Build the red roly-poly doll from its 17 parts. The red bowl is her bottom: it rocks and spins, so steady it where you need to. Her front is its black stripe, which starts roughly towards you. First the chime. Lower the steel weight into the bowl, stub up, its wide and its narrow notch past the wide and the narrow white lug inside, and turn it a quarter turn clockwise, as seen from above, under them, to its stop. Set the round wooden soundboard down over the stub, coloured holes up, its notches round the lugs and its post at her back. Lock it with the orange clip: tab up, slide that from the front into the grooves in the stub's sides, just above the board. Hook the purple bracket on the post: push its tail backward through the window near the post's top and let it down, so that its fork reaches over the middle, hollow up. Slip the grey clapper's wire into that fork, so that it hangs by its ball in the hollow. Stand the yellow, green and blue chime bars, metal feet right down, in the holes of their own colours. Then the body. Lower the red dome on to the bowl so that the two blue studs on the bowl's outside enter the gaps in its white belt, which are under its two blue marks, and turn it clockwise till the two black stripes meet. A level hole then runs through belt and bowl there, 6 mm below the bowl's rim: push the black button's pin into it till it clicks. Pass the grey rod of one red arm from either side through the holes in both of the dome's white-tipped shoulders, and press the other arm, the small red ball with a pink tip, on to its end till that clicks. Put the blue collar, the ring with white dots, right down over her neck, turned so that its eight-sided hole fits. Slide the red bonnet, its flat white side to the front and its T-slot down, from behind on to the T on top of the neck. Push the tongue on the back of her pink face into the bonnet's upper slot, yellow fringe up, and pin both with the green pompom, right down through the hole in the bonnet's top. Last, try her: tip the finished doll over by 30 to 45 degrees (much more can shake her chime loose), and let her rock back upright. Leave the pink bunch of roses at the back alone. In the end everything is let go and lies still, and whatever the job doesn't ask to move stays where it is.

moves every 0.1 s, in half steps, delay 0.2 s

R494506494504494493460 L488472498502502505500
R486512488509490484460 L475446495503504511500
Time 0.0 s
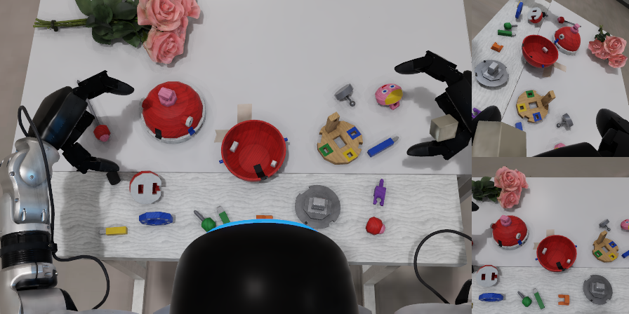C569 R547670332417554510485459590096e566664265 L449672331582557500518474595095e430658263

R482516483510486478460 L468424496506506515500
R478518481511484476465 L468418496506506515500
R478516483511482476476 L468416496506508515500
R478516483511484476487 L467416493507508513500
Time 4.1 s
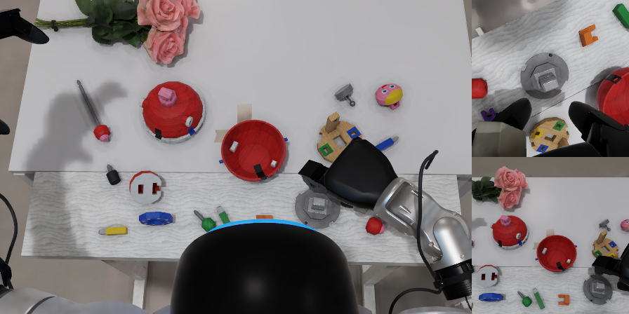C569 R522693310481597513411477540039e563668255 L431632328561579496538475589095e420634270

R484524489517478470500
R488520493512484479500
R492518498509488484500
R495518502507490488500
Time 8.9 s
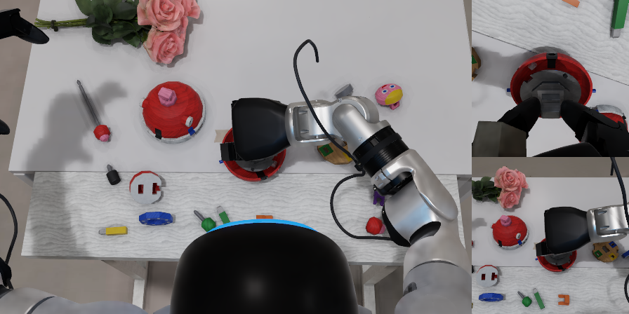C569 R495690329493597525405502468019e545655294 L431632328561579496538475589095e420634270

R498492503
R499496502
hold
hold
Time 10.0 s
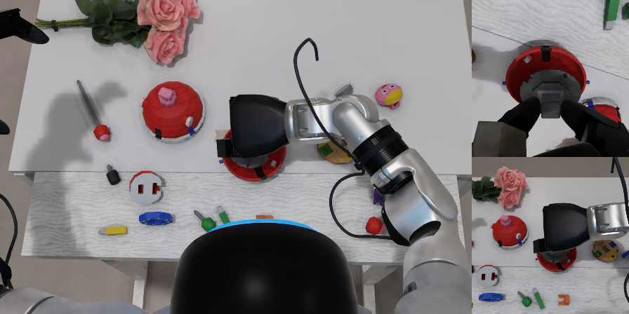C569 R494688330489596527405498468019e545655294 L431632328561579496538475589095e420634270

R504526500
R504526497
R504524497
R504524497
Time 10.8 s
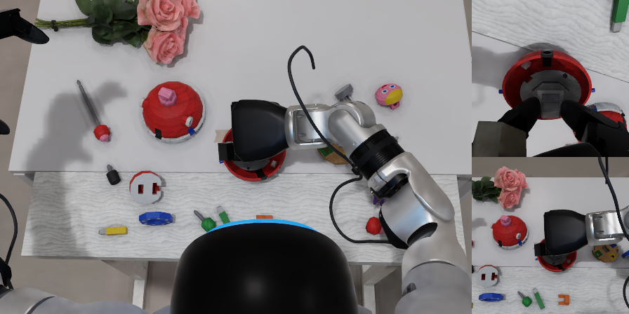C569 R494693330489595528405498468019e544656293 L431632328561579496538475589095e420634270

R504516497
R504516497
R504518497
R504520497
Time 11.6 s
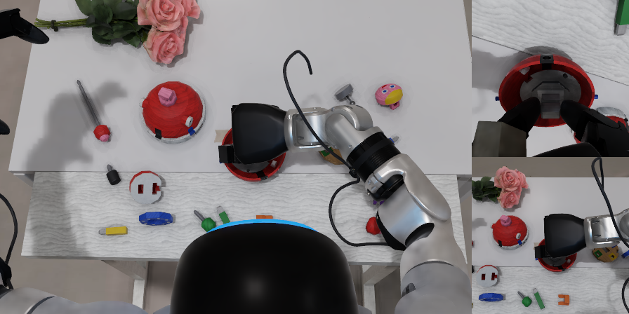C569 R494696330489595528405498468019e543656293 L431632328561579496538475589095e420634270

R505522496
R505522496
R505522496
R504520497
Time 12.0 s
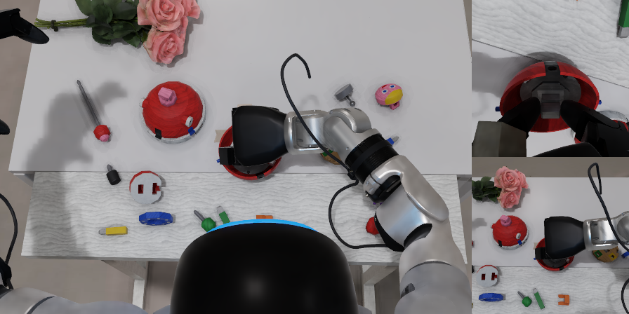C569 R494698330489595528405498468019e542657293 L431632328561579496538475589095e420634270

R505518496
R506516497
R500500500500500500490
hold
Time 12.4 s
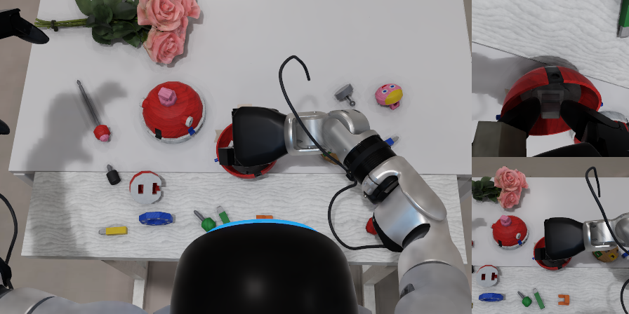C569 R493699331487595528405496468019e542657293 L431632328561579496538475589095e420634270

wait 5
R502500497
R505500496500500496490
R505500496498500495490
R506500497498500495490
R505504498
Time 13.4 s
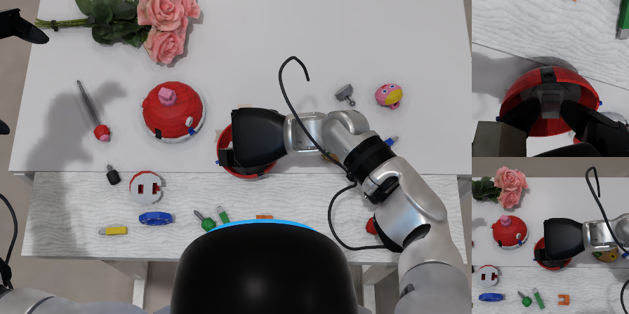C569 R493699330488595528405498468019e542657293 L431632328561579496538475589095e420634270

R504504500
R504508500
R504512500
R504516500
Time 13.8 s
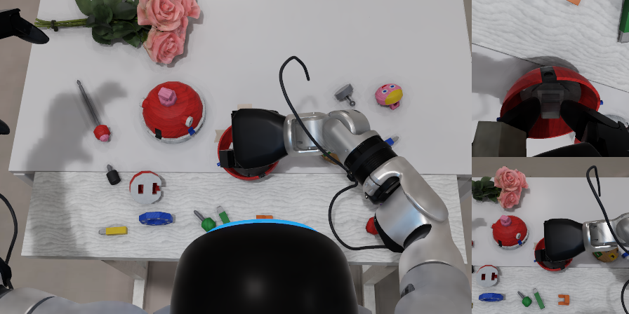C569 R494699330489596527405498468019e542657293 L431632328561579496538475589095e420634270

R506518501
R500500500500500500490
R500500500
hold
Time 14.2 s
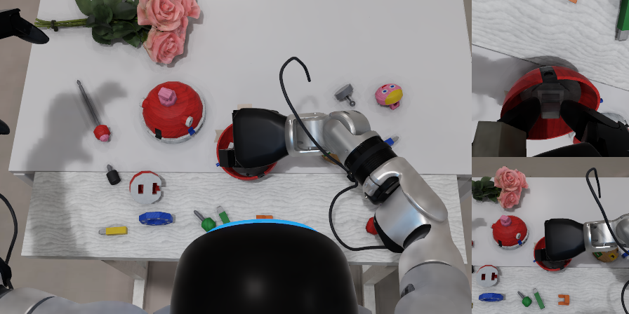C569 R493699330487595527405496468019e542657293 L431632328561579496538475589095e420634270

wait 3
R504500500
R508498502500502496490
R506502501
R503504502
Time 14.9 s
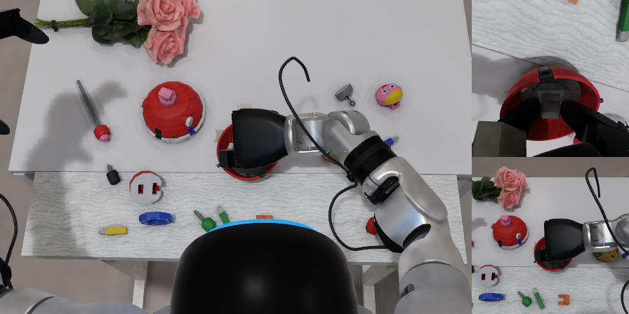C569 R493699330488596527405497468019e542657293 L431632328561579496538475589095e420634270

R502508501
R504510500
R506514501
R505516498
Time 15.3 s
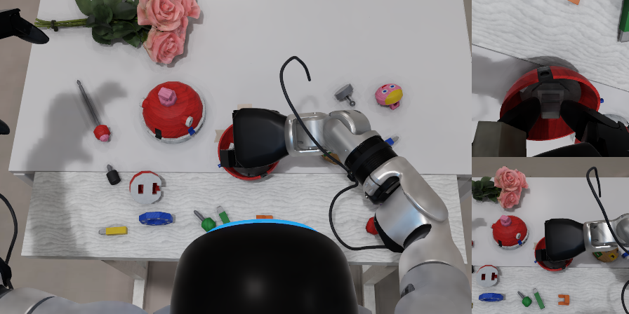C569 R494699330488596527405497468019e542657293 L431632328561579496538475589095e420634270

R507516499
R500500500500500500490
hold
hold
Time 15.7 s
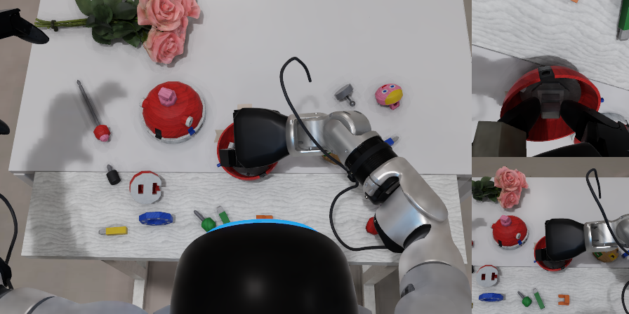C569 R494699330487595527405496468019e542657293 L431632328561579496538475589095e420634270

hold
hold
hold
R500494500
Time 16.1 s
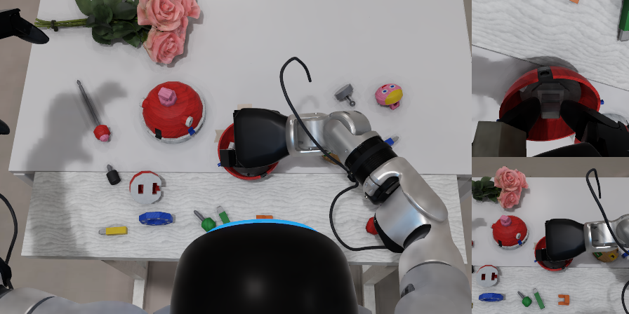C569 R494699330487595527405496468019e542657293 L431632328561579496538475589095e420634270

R500486500
R498480499
R500478500
R501478503
R501478503
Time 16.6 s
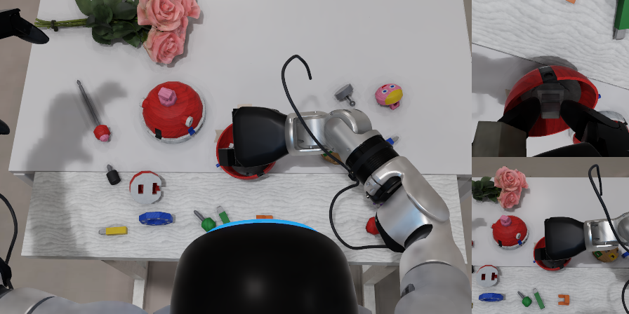C569 R493697330487596526405496468019e543657293 L431632328561579496538475589095e420634270

R501482503
R500488504
R498492503
R498494503
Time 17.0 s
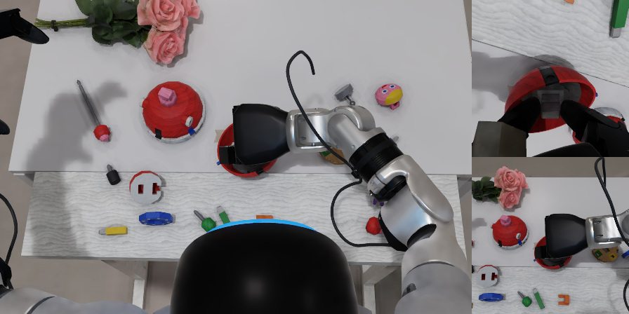C569 R494695330487596526405496468019e544656293 L431632328561579496538475589095e420634270

R498494503
R498494503
R498496503
hold
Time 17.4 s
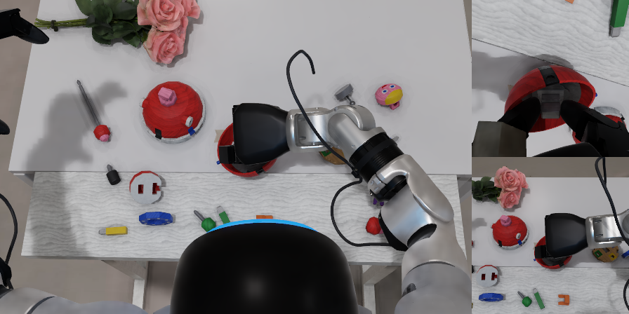C569 R494695330487596526405496468019e544656293 L431632328561579496538475589095e420634270

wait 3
R500502500
R502506501499500497490
R502510501498498495490
R502514501497498494490
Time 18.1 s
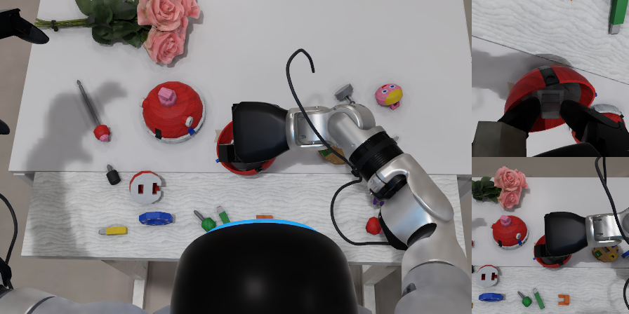C569 R493694330487595527405496468019e543656293 L431632328561579496538475589095e420634270

R501516498495498493490
R503516499495498493490
R503516499498498492490
R504516497498498492490
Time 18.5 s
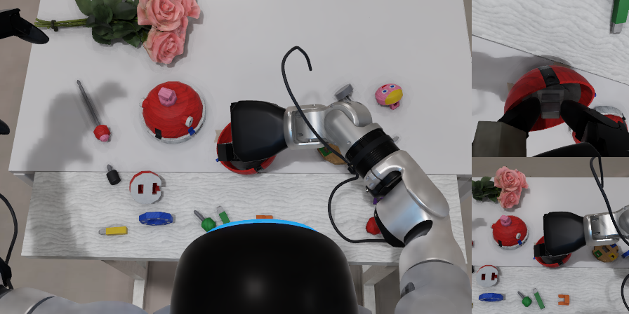C569 R493695331488596525405497468019e542655294 L431632328561579496538475589095e420634270

R504514497497498494490
R505510498
R508512498
R506512497
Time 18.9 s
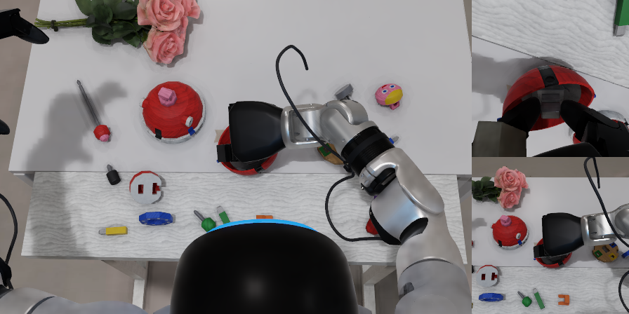C569 R493697331490597524405498467019e541655295 L431632328561579496538475589095e420634270

R506512497
R508512498
R508510498
R508512498
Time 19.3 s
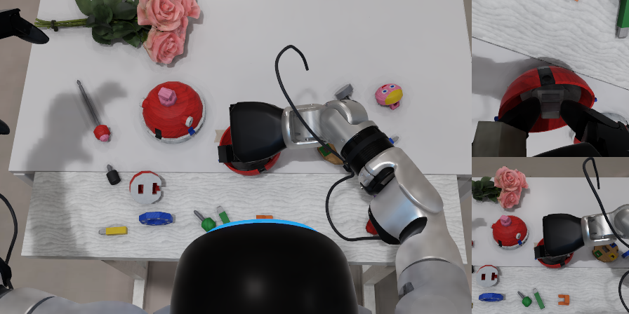C569 R493697331490597523406498467019e540654295 L431632328561579496538475589095e420634270

R508512498
R509514496
R508512498
R506510497
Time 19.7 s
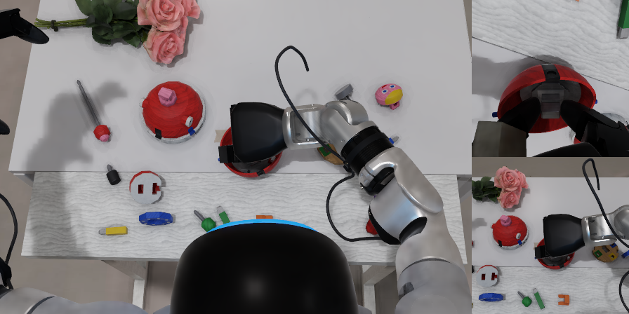C569 R494698331490597524406498467019e540654295 L431632328561579496538475589095e420634270

R506510497
R506508497
R506508497
R505508496
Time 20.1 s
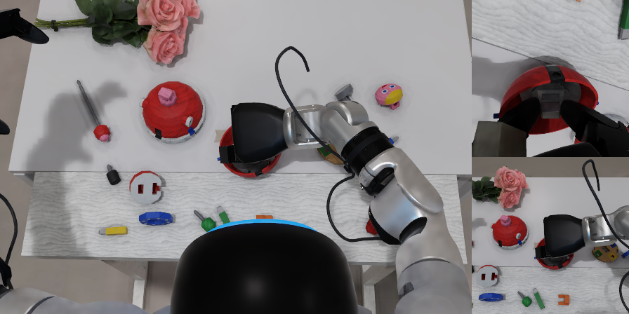C569 R494698331490597524406498467019e540654295 L431632328561579496538475589095e420634270

R504506497
R504506497
R504506497
R504506497
R503504499
R500500500500500500490
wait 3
L515526502498496499460
L529552505497490498460
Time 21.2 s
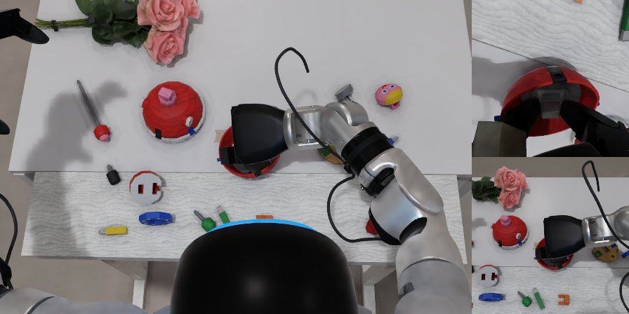C569 R494698331490597524406499466019e540655295 L431632328561579496538475589095e420635269

L537562507496488500460
L541560509497488501460
L543562510497488501460
L541568509496488500460
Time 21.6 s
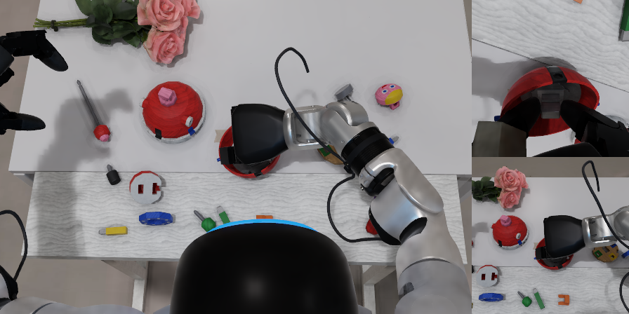C569 R494698331490597524406499466019e540655295 L435640328562578497534477591055e420640267

L541568509496490500465
L539570508496490500478
L537570507495490502491
L540572506495490502500
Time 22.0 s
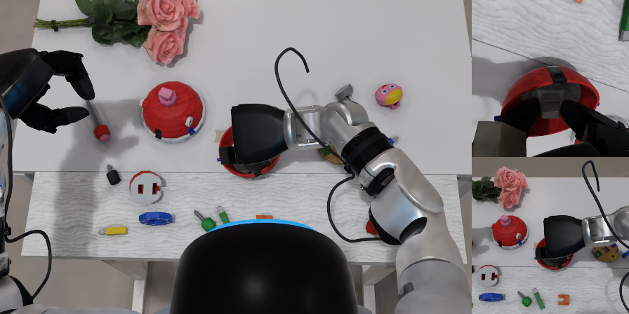C569 R494698331490597524406499466019e540655295 L443652330563578499528479594005e422646264

L542574507495490502500
L540572506495490502500
L538572505495490502500
L541574505496492503500
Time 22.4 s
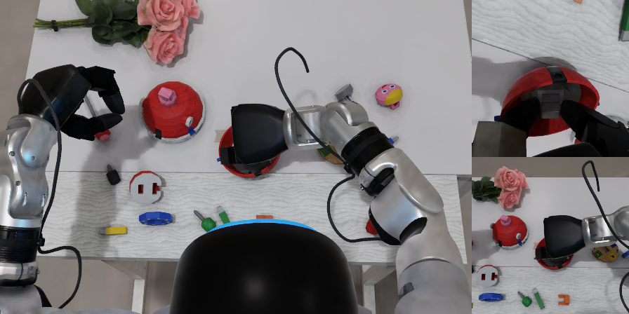C569 R494698331490597524406499466019e540655295 L450663331564577500523481596000e425652264

L541574505496492503500
L541574505494492503500
L539576504494492503500
L541572505495492502500
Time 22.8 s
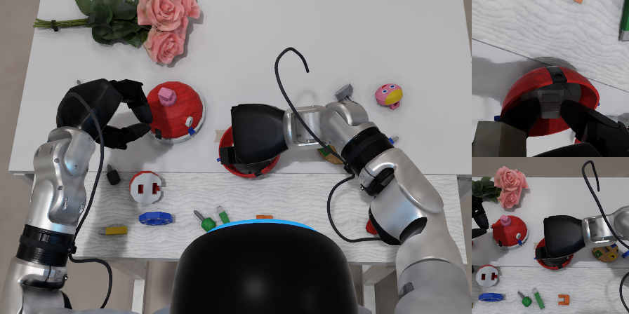C569 R494698331490597524406499466019e540655295 L457675332564577502518483597000e430658264

L541572505496492503500
L543570506496492503500
L539564504496492503500
L530548500496494503500
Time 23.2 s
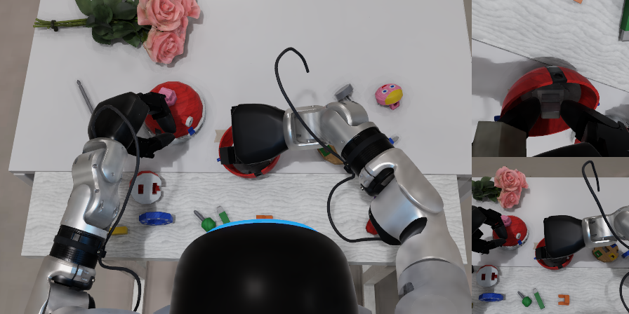C569 R494698331490597524406499466019e540655295 L464687333564576503512486598000e435662265

L528538499496494503500
L525532500495494502500
L528528499496494500500
L522524498496494503500
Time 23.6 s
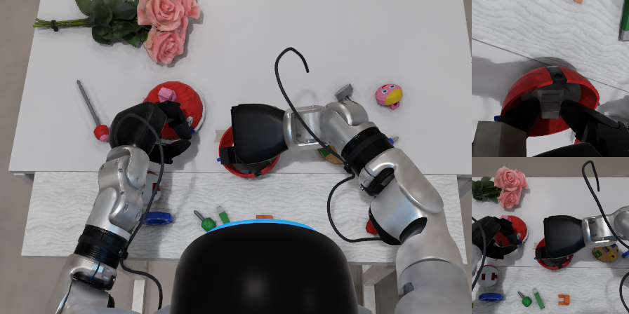C569 R494698331490597524406499466019e540655295 L468695334564577504506489599000e440665266

L522520498
L521516500499498502500
L522516498497498501500
L522514498
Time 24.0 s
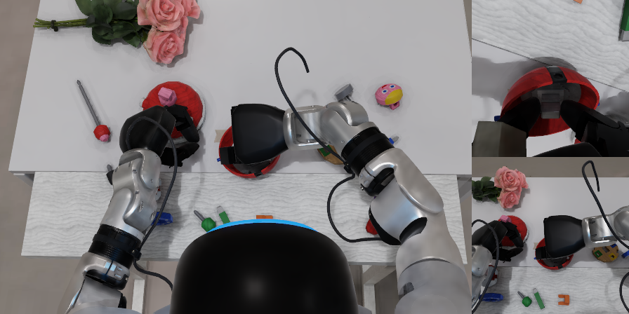C569 R494698331490597524406499466019e540655295 L470699334564577505502491600000e443667267

L520514497497498501500
L517510498
L515506497
L513500498
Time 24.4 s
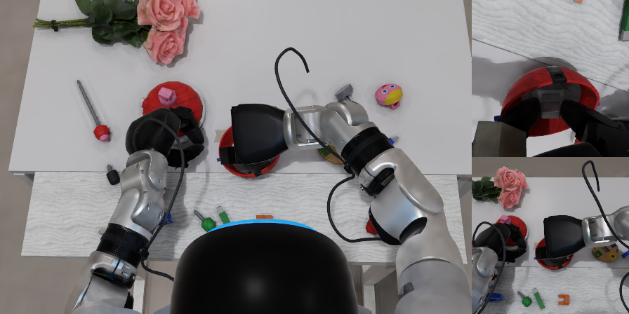C569 R494698331490597524406499466019e540655295 L472701335564576506499493600000e445667267

L513500498
L513500498
L513500498
L508500498
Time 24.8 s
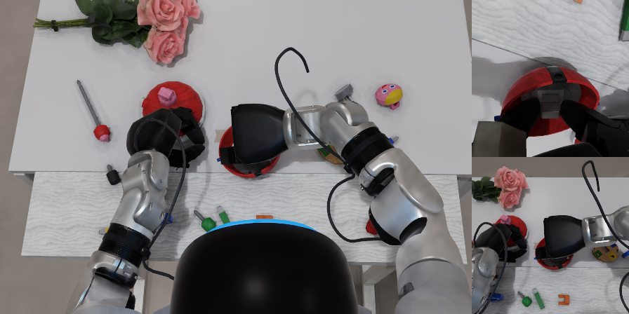C569 R494698331490597524406499466019e540655295 L472702335564577506498494600000e446667268

L505498498
L505498498
hold
hold
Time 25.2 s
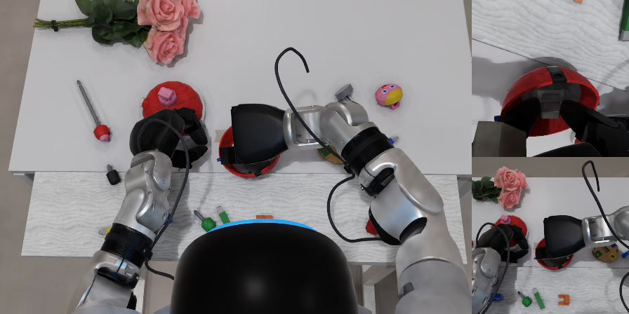C569 R494698331490597524406499466019e540655295 L473702334564577505500493600000e446668268

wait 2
L507504499
L514504499
L517506498499498502500
L512506500
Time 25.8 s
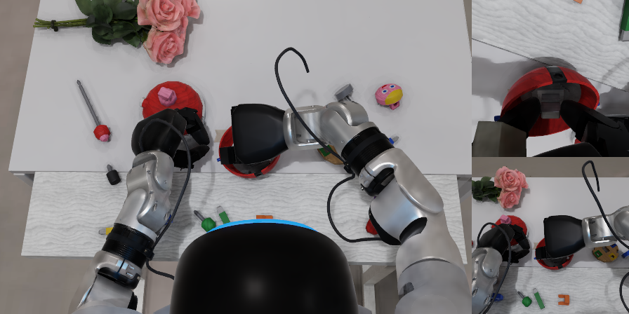C569 R494698331490597524406499466019e540655295 L475702334564577505500493600000e446668268

L514504499
L513504498496500503500
L510504499
L509502500
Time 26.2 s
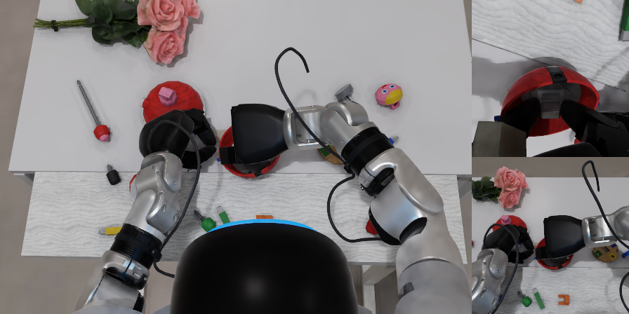C569 R494698331490597524406499466019e540655295 L477702334563577506499494600000e448668268

L509502500
L506502501
L503500502
L503500502
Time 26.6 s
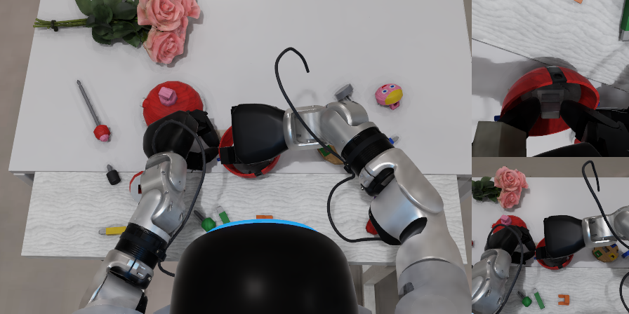C569 R494698331490597524406499466019e540655295 L478703334563578505498495600000e449669268

hold
L503498502
hold
hold
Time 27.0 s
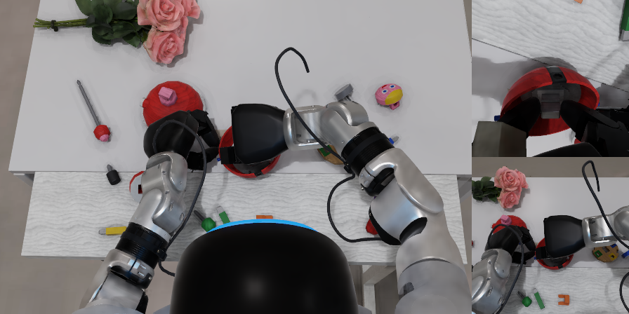C569 R494698331490597524406499466019e540655294 L478703334562578505498495600000e449669268

R500498500500506500490
R498498499500512500490
R497496498499518502490
R497496498499520502490
R496496500499522502490
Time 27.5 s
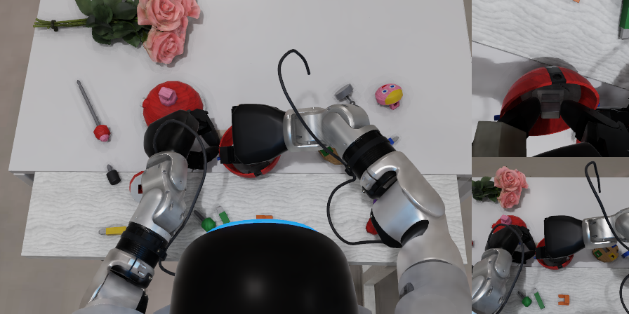C569 R494698331491597524405499470019e541656293 L478703334562578505498495600000e449669268

R496496500501522503490
R496496500501520503490
R496496500501516503490
R496496500499510502490
